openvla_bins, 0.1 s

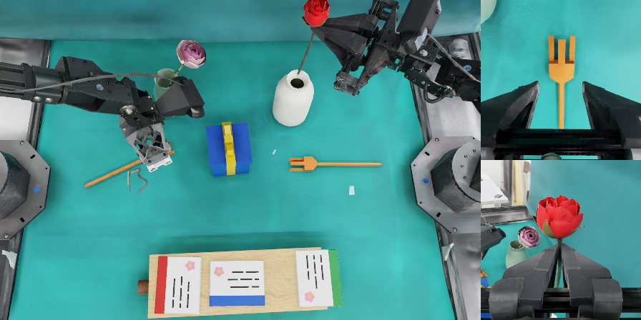R 123 -210 635, -88 -42 20, 46 -87 18, 0. L -185 -29 829, -2 33 94, 46 84 -29, 43. Camera 827, 2 -33 -94

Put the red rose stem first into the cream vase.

128 130 134 127 131 128 0 129 131 137 128 128 128 159
